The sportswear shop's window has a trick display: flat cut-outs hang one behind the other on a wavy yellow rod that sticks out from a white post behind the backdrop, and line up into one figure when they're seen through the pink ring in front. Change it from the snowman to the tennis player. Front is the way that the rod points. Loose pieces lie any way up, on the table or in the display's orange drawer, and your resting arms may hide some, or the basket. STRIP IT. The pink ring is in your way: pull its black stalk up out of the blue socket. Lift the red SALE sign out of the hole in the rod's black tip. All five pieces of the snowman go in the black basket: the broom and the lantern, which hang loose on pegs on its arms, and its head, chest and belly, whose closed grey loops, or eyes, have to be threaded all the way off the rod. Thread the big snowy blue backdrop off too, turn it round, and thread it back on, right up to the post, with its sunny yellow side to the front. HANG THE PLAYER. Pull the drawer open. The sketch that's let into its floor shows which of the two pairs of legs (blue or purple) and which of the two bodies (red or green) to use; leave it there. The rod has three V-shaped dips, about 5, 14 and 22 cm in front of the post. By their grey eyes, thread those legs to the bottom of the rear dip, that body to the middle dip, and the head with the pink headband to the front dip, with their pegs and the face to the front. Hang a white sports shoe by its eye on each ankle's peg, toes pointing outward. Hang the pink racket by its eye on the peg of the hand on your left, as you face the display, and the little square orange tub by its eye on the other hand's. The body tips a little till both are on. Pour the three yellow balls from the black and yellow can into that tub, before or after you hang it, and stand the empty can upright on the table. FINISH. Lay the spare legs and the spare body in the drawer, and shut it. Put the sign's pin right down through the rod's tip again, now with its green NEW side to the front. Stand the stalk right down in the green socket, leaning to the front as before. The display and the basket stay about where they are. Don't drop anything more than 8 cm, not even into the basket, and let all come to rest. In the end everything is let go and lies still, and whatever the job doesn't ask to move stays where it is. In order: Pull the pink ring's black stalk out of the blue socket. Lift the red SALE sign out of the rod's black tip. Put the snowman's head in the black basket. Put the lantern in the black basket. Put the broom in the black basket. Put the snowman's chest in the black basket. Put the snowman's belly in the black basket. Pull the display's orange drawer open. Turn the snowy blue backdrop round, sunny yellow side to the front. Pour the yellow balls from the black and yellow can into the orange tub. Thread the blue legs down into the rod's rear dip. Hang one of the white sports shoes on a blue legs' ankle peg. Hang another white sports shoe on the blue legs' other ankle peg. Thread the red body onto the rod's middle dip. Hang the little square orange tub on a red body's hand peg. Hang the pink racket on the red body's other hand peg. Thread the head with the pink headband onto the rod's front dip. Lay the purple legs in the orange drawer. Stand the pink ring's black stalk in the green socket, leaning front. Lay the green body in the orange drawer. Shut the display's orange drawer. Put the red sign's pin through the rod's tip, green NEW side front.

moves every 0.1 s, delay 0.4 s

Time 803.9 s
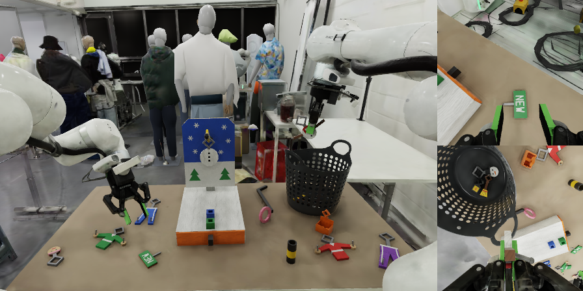C520 R578568474483598505459498409009e604522354 L437618419547570446425500434048e397522348

R502556507488501498491
R498558502486500499491
R502557505487500500491
R502553504488500500491
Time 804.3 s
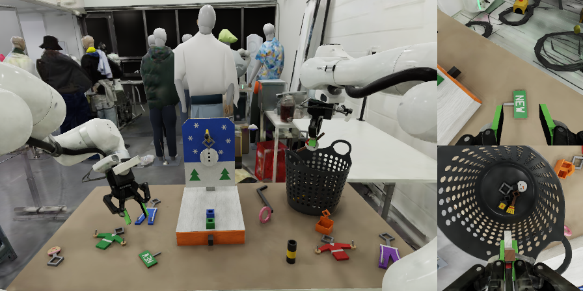C520 R587589491499600508450506414009e609530368 L437618419547570446425500434048e397522348

R499548504490500500491
R499537502495500499491
R500529501
R501522500
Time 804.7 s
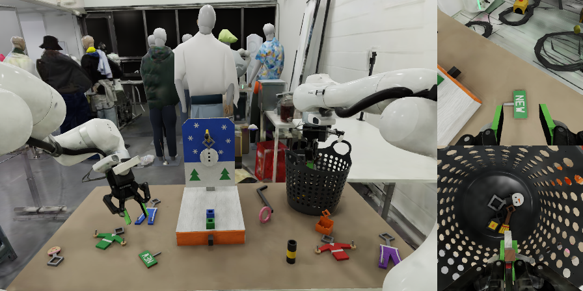C520 R588611492501600490450492414009e610539381 L437618419547570446425500434048e397522348

R500522499
R500513501e496501501
R500504501e495500501
R499497500
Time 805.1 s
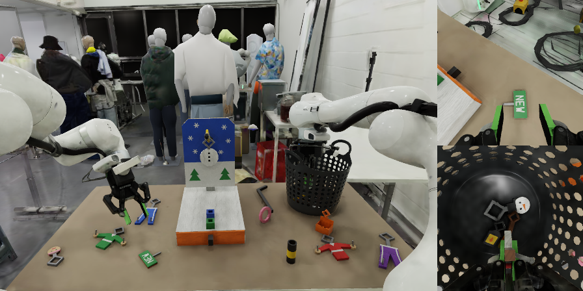C520 R587630493501598481450484415009e610548390 L437618419547570446425500434048e397522348

R499497499
hold
hold
hold
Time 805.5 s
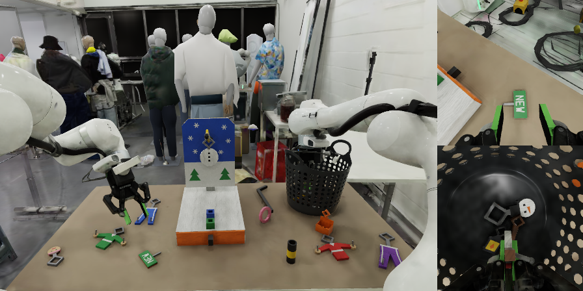C520 R588635493501598481449484415009e610548390 L437618419547570446425500434048e397522348

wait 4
R501500500499500500520
R501500500499500500520
R500486501500500500519
R499472501500500500511
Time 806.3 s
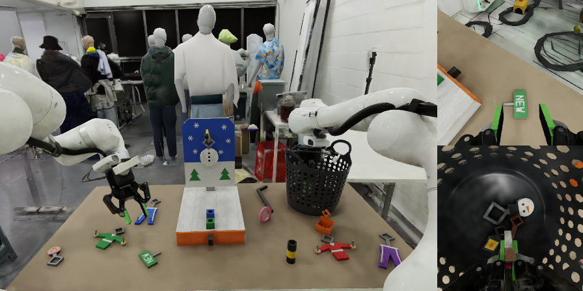C520 R587634493501598481450484415009e610548390 L437618419547570446425500434048e397522348

R499449498503499500500
R500438498507499501500
R501434496512500501500
R501436495514501501500
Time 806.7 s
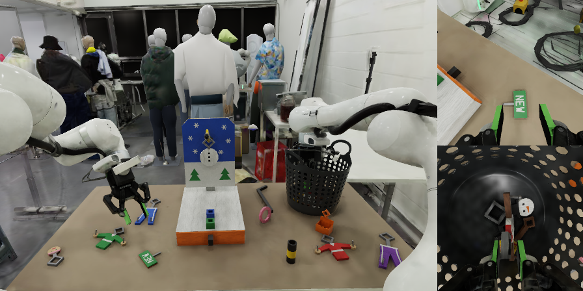C520 R587631493501598481450484415028e610547389 L437618419547570446425500434048e397522348

R499438495515500501500
R496438495515499501500
R472455492511497508500
R449473489508493515500
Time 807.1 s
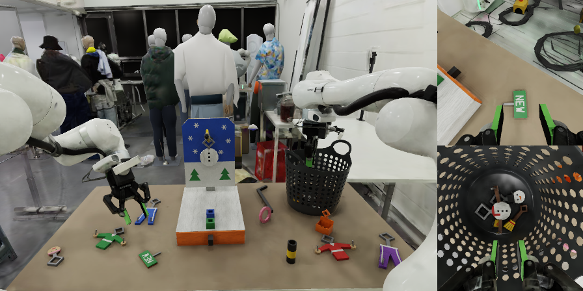C520 R587605493500600494450495414029e608538379 L437618419547570446425500434048e397522348

R435490489505492519500
R438492489505492518500
R435497488504492518500
R434500490504492517500
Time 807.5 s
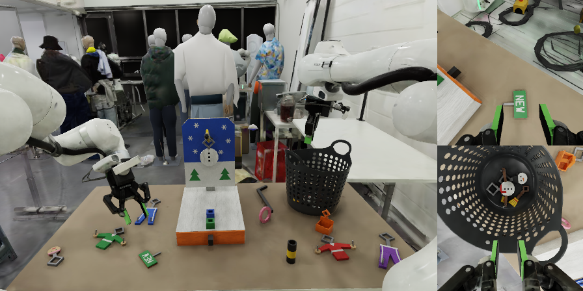C520 R579582490491599513453508412029e606527364 L437618419547570446425500434048e397522348

R434505491504492518500
R434506492505492518500e489498496
R435508492505493518500e489500499
R433508493505493517500
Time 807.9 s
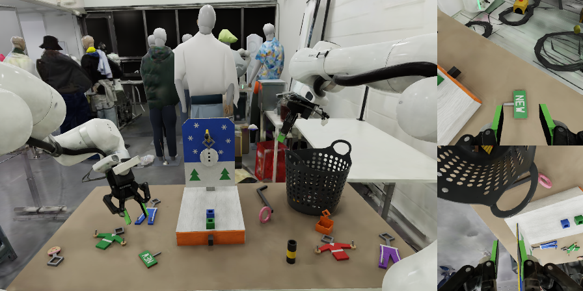C520 R552578486464592516462502407029e602524358 L437618419547570446425500434048e397522348

R438508496505493516500
R441508499505494516500
R456506500504496512500
R470504499503497508500
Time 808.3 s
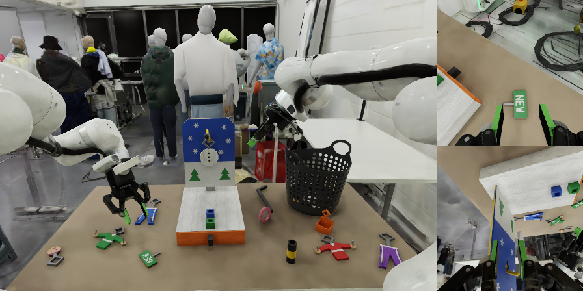C520 R524581481440578516473499404029e599524357 L437618419547570446425500434048e397522348

R488500500501498503500
R496499500
hold
hold
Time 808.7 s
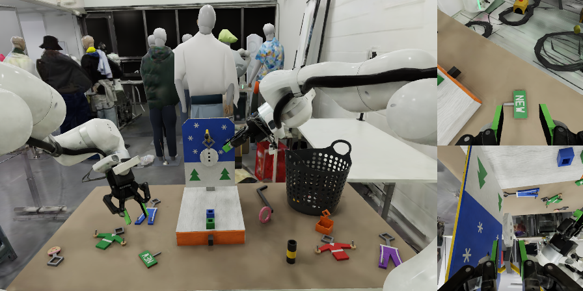C520 R504584480425565516480500402029e598526362 L437618419547570446425500434048e397522348

hold
hold
hold
hold
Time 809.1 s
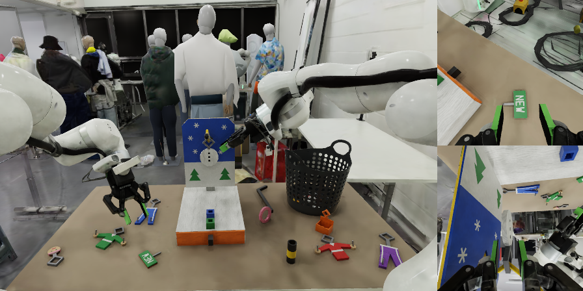C520 R501584480423562515481501402029e598526363 L437618419547570446425500434048e397522348

R491507501500501499500
R483514503499501497500
R480516504499501497500
R484513505
R490510505
R489510503
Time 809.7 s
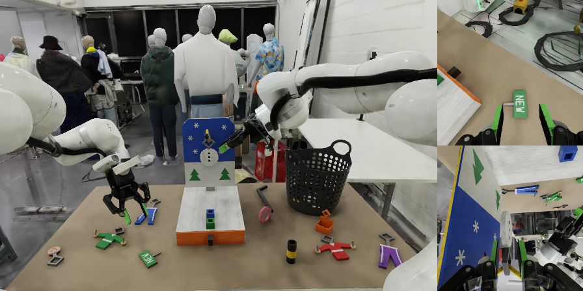C520 R501584480424563515481501402029e598526363 L437618419547570446425500434048e397522348

R493506502
R498501502
R501499501
hold
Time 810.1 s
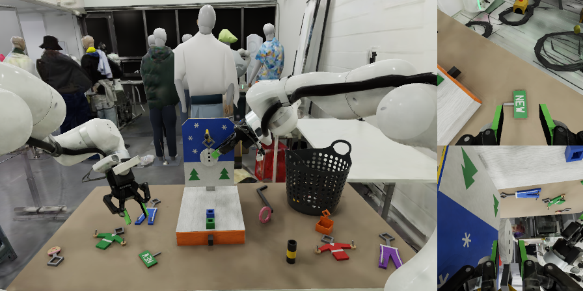C520 R493591481425565515481500402029e596529369 L437618419547570446425500434048e397522348

hold
hold
R500500500500500499471
R501500500500500499471
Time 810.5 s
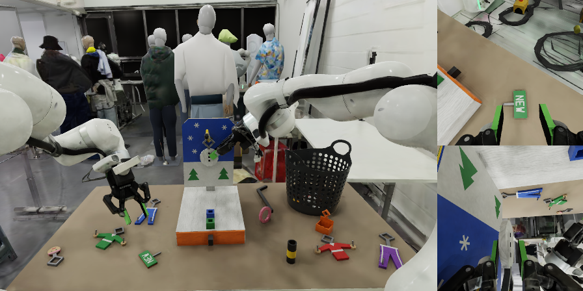C520 R492592482425565515481500402029e596530370 L437618419547570446425500434048e397522348

R500500500500500500474
R501500500500500500483
R500500500500500500490
R500500500500500500491
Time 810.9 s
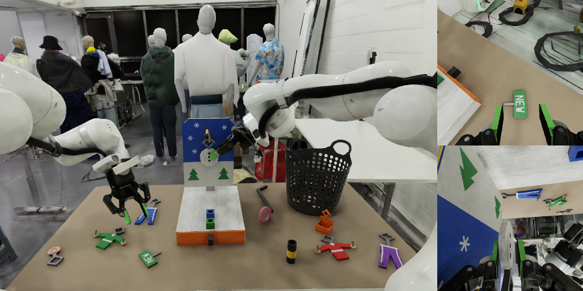C520 R492592482426565515481500402026e596530370 L437618419547570446425500434048e397522348

R500500500500500500491
R500498500 L501500500500500500489
R500495501 L501500500500500500489
R500489492 L501500500500500500492
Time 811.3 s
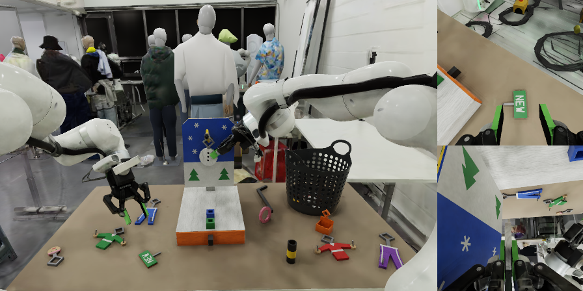C520 R492592482426565515480500402009e596530370 L437618419547570446425500434048e397522348

R500486483 L500500501
R500483474
R501482472
R501482473
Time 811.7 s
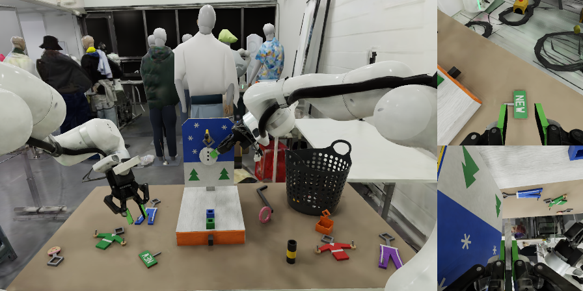C520 R492591482426565515481500402009e596529368 L437618419547570446425500434036e397522348

R501482473
R500485476
R501487479
R501499481
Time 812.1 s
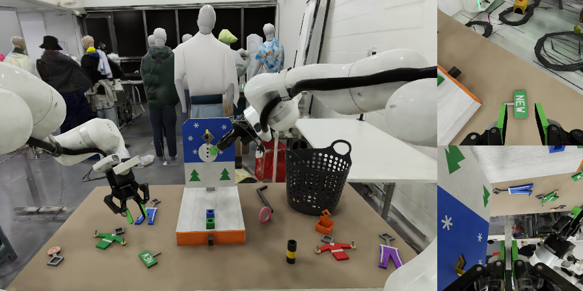C520 R492584472426566515480500402009e594525359 L437618419547570446425500434037e397522348

R501510480
R500504478
R500490478
R500477473
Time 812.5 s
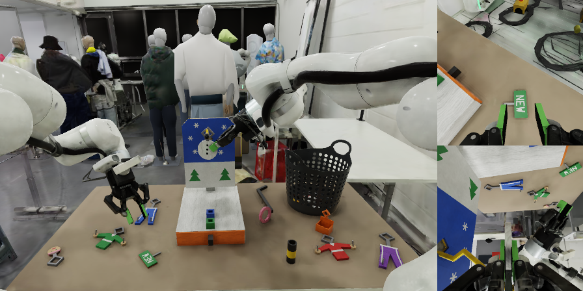C520 R492578464426566515480500402009e592521348 L437618419547570446425500434037e397522348

R502479469
R501482472
R500484475
R500498479 L505499500500494503500
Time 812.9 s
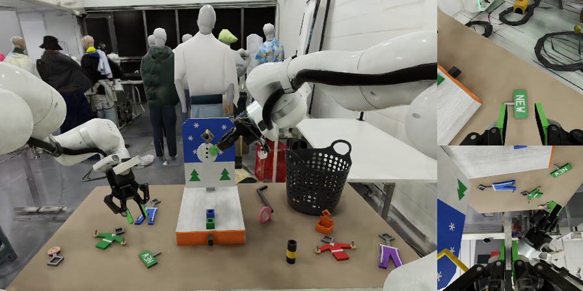C520 R492577454426565515481501402009e589519337 L437618419547570446425500434037e397522348

R501510479 L510499500501488506500
R501508483 L519499499503479510500
R500497487 L524499497503474513500
R500488488 L526500497503471513500
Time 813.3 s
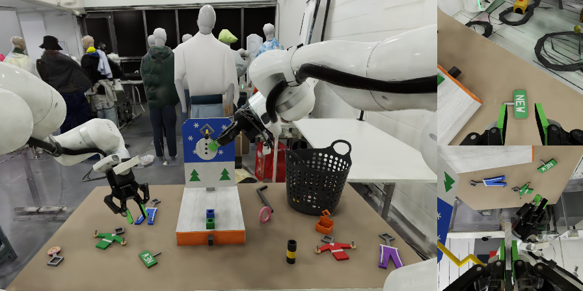C520 R493570443426566515481500402009e585519323 L437618419547570446426499433037e397521347

R500490486 L525501498503471513500
R501495476 L524502499504471513500
R501498466 L524502498504471513500
R504500461e505509461 L524503499504470513500
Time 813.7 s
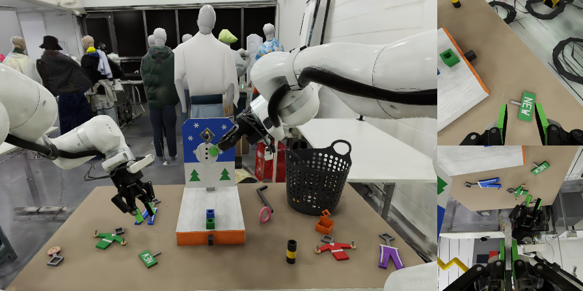C520 R493570436426565515481501402009e584520315 L445617420550578463451491413037e396519337

R506499462500500499491e508510462 L522505499504470512500
R526494471500498494491 L523505499504470511500
R545490478500496488491 L522506498505470510500
R558484500498500487491 L522506499506469509500
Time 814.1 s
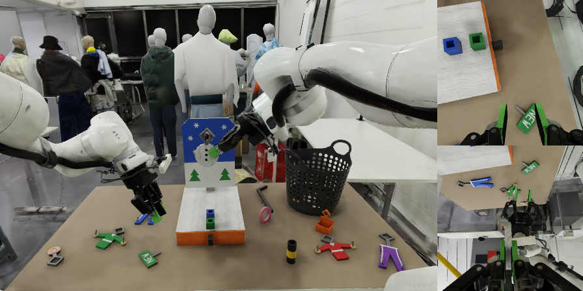C520 R494568428426566515481500402009e583522307 L454617421547587485489489401037e394518325

R558484518497503488491 L521507499506469507500
R555488536498505489491 L522508499507469505500
R551488540498506491491 L522510498507469504500
R547491544499507491491 L523511498507468502500
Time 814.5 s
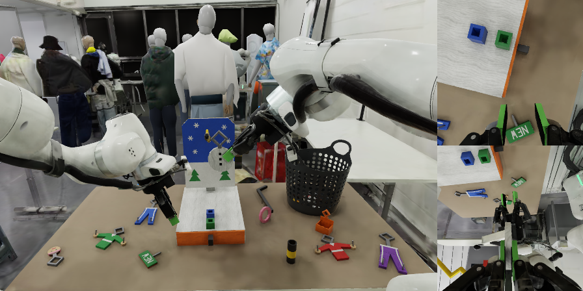C520 R507565415433573514483503401009e586526294 L465619421533594510540496408037e397519316

R546493544499507491491 L523512498508468501500
R546495546500507491491 L522513499508470498500
R525498527500504495491e508494521 L515509499506481498500
R525500528501504495491e509495521 L516510499506481497500
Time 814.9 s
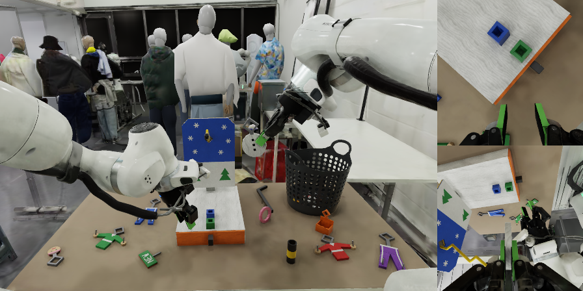C520 R527560428444581517477504403009e585524300 L474622420520594527573504431037e402519313

R533502536502506493491 L517511500507475494500
R549504550502508491491 L524515496510472494500
R546512551502508491491 L517512496508480496500
R541514549504508489491 L510507500506487498500
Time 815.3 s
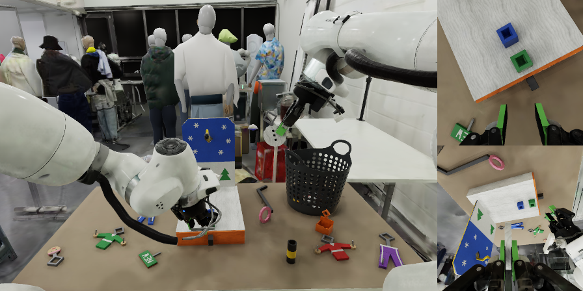C520 R545559445456587521468507405009e587520315 L483627419508591541594507468037e412521311

R539519545504508489491 L504503502503494498500
R540524546503508489491 L501502501
R541530546504508489491
R538532544505509489491
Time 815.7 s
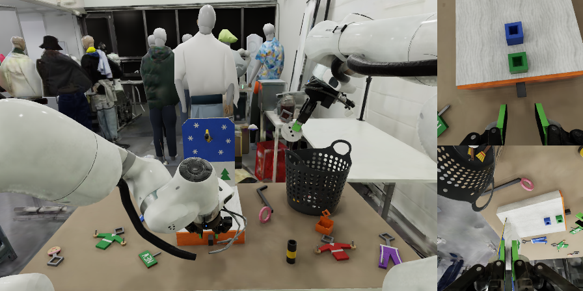C520 R564562464470591529459515410009e591518327 L490631418499586551600501500037e422525307

R528541533498507491491
R520549525490505492491
R508554517481502496491
R502555511476500498491
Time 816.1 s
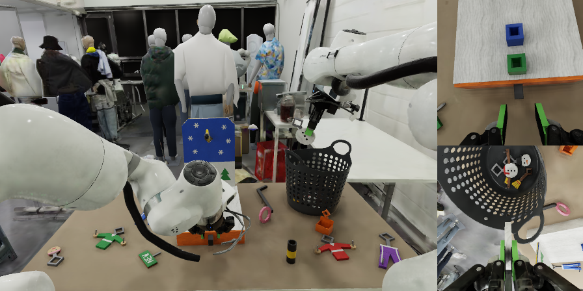C520 R579571481486592536453526415009e595518338 L491632419499585553600499504037e424526306

R498557505474500500491
R499555507476501499491
R499550506480500499491
R499544506483500499491
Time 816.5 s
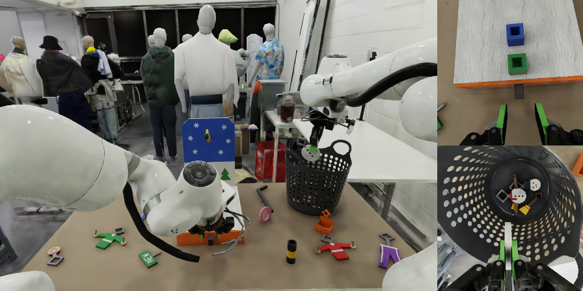C520 R588595491499598520450516415009e604525359 L491632419498585553600500504037e424526306

R499534504491500499491
R500529503497500500491
R500523501
R500522500e496501501
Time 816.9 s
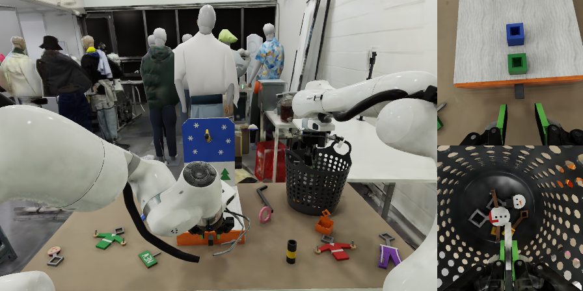C520 R588619492500599486450488414009e609541383 L491632419498585553600500504037e424526306

R499513501e495501502
R497504501
R498501500
hold
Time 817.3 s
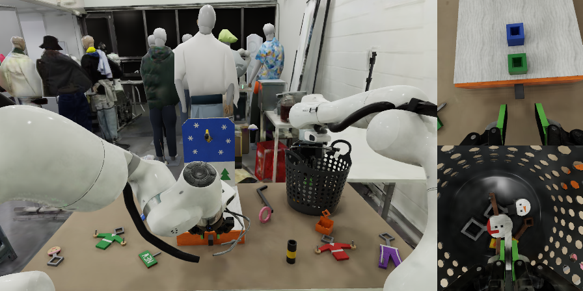C520 R588630493501598481450484415009e609547389 L491632419498585553600500504037e424526306

hold
hold
hold
hold
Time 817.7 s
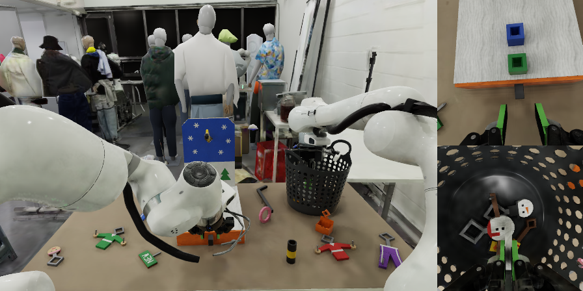C520 R588633493501598481450484415009e608547389 L491632419498585553600500504037e424526306

hold
hold
hold
hold
